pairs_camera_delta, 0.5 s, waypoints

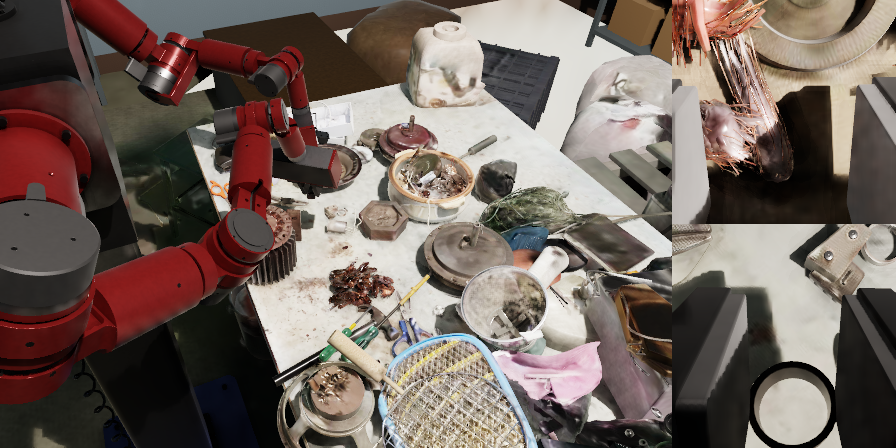R -53 -80 1160, 16 39 91, 95 19 -24, 18. L -63 -163 1354, 13 71 69, 15 68 -72, 28. Camera 849, 0 -73 -68

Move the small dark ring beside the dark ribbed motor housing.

R: position x=-40 y=+30 z=+64 rotation rx=-0.7 ry=-5.5 rz=-7.9 grip=-6 | L: position x=-10 y=-51 z=-34 rotation rx=+0.0 ry=-0.1 rz=-0.1 grip=-1
